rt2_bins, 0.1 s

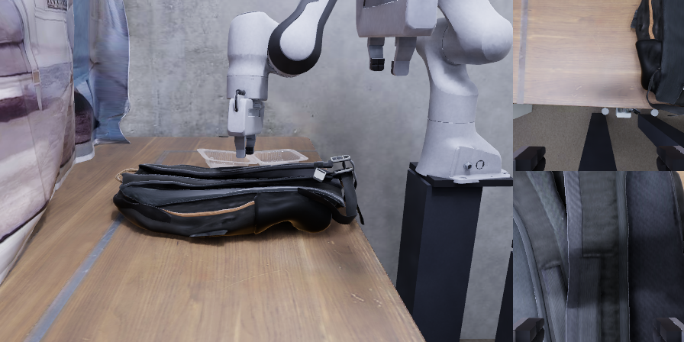R 521 -78 111, 3 16 -99, -20 -97 -17, 78. L 330 252 310, -1 0 -100, 3 -100 0, 78. Camera 520 858 341, -2 -96 -28, -100 2 0

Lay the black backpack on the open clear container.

0 129 129 123 128 128 128 0 128 128 128 128 128 128 1
